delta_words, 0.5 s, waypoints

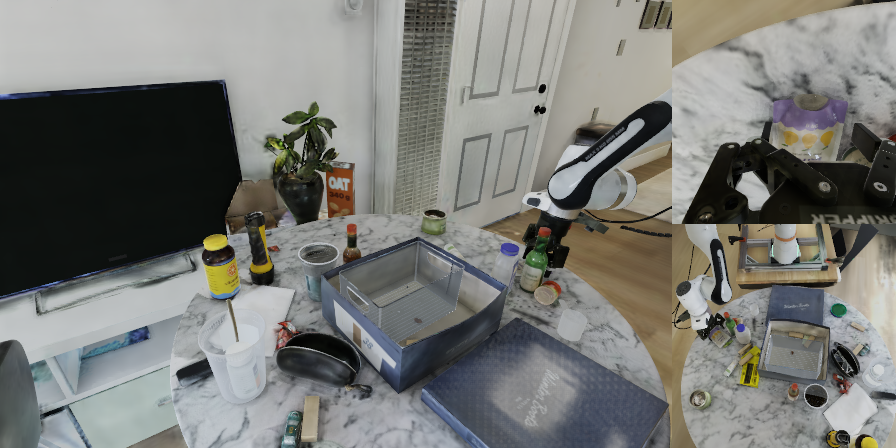R 541 572 832, -14 99 -2, 6 -1 -100, 87. Camera 587, -1 45 89, 100 2 0

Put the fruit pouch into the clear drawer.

R left 1 down 5 away 3 tipaway 1 open 1
